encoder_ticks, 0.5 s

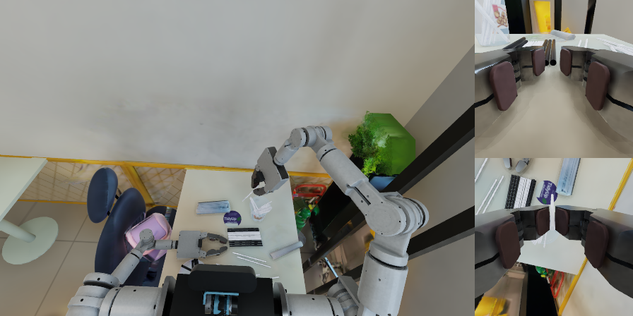R joints 46 86 120 56 -14 74 -93, 519 -120 413, 14 22 -96, 92 33 21, 19. L joints -82 -74 109 -92 -99 66 99, 359 20 20, 8 -99 -12, -100 -8 -4, 33. Camera -53 -19 1335, 64 0 -77, 4 -100 3
2576,3021,3413,2681,1891,2895,994,19,1116,1201,3286,997,921,2795,3172,33

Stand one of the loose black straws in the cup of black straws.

2451,3044,3397,2525,1760,2957,939,18,1116,1201,3286,997,921,2795,3172,32
